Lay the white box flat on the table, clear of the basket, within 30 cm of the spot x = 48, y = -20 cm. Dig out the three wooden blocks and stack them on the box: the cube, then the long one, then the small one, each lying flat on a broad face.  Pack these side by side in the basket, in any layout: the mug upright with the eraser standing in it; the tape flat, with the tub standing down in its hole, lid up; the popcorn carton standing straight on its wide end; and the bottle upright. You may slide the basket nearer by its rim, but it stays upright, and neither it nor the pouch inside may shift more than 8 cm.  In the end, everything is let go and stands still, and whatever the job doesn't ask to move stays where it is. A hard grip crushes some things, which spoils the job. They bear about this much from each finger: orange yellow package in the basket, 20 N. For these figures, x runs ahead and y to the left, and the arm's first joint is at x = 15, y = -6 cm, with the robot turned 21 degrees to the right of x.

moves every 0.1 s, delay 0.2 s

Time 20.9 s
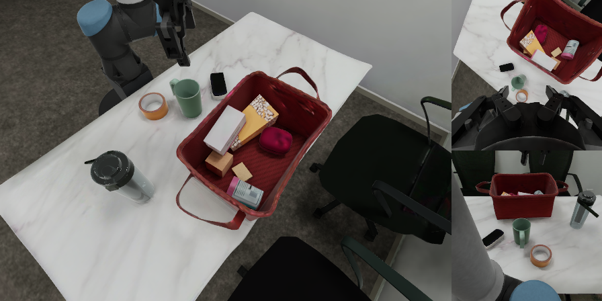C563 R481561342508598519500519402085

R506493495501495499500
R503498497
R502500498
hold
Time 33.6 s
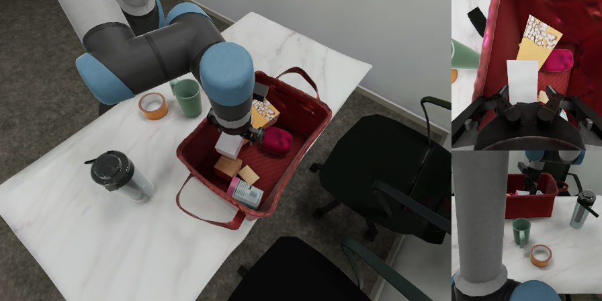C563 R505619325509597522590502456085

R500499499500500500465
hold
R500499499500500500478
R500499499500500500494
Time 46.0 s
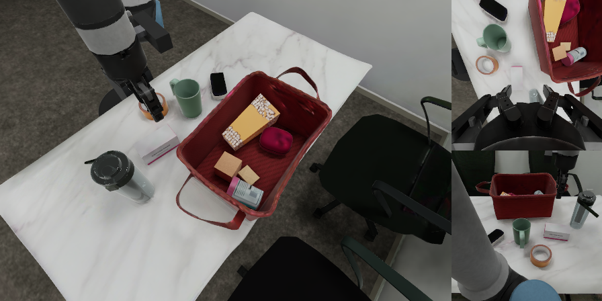C563 R457586326504600496561495421073

R533436489
R534436489
R534436489
R535436489
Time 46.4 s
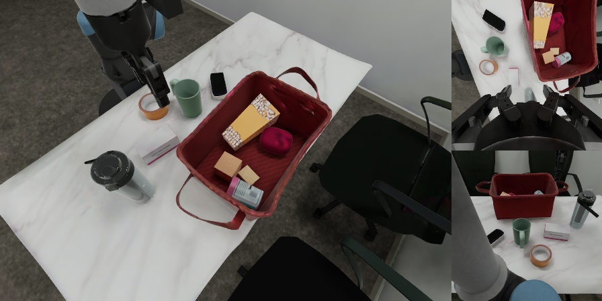C563 R464571323504600496561495421073

R535436488
R536436488
R527452491
R519467493
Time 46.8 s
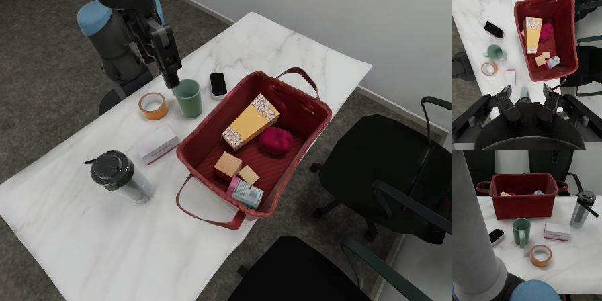C563 R473556320504600496561495421073

R511481496
R505490498
R503495498
R501498499
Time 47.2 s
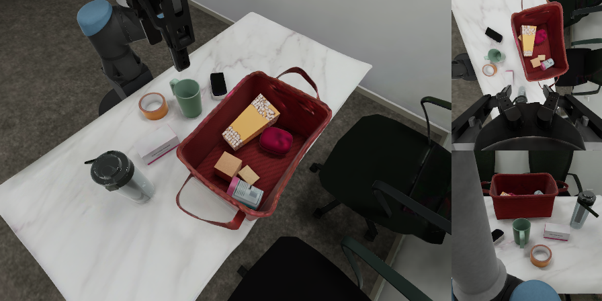C563 R477548319504600496561495421073

hold
hold
R502506497
R509523490500497500500
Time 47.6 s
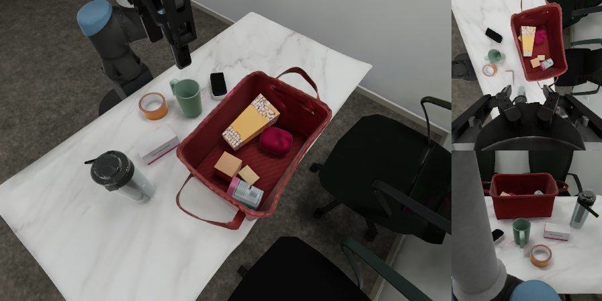C563 R477548319504600496561495421073

R520548481500494500500
R531579473501490501500
R541609469501486502500
R534594475501488502500
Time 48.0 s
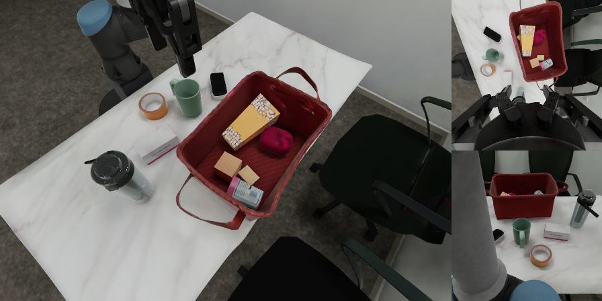C563 R480554316504600496564495423073

R537611479501486502500
R537625485501484502500
R529603491501487502500
R530615497501485502500
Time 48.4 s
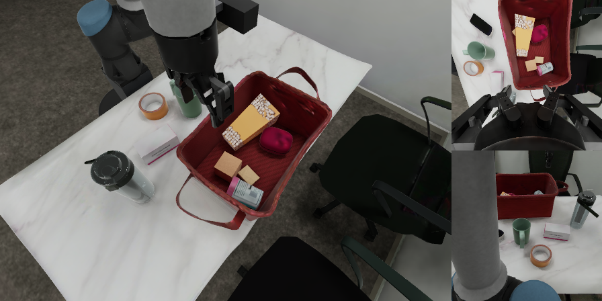C563 R491583308502600498573497432073

R527619504501485502500
R525622510501485502500
R520613514501486502500
R514590515501489502500
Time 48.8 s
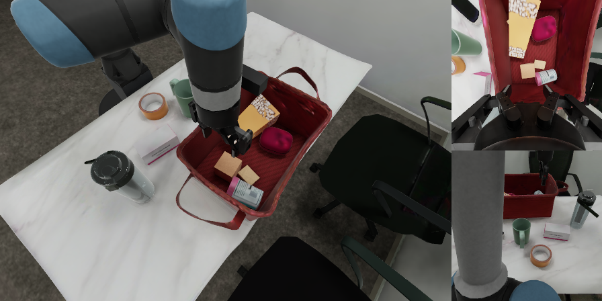C563 R497606307501600498580498440073

R508561513501492501500
R504537509501495501500
R501520506
R500511504
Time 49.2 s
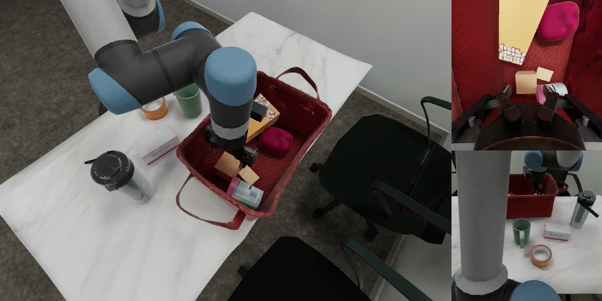C563 R501626310500600499585499447073

R499506503
R499504502
R499503502
R499501502
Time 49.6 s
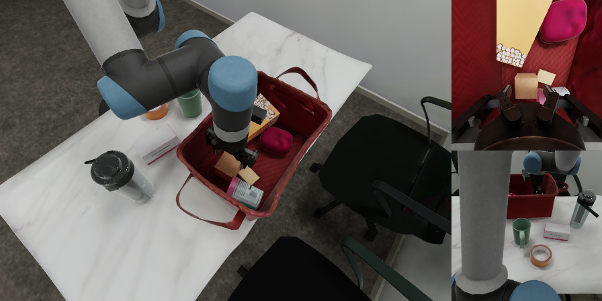C563 R501628311500600499585500448073

R499500501
hold
hold
hold
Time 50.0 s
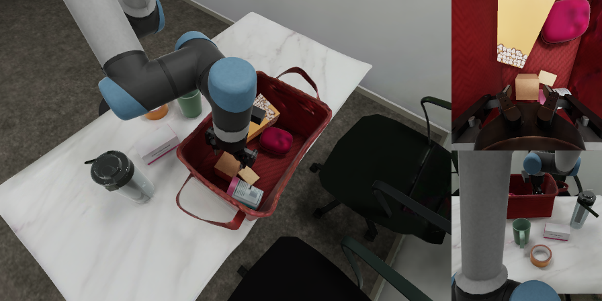C563 R501629311500600500585500448073

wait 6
R500508499
R501524499
R501533499
R500531500
R499525501
R499517502
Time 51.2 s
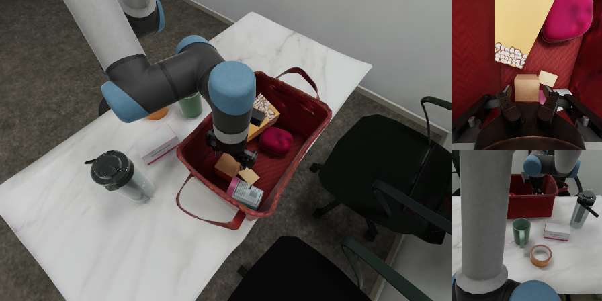C563 R501634311500600499585499448073

R499511502
R499508502
R499507502
R499506501
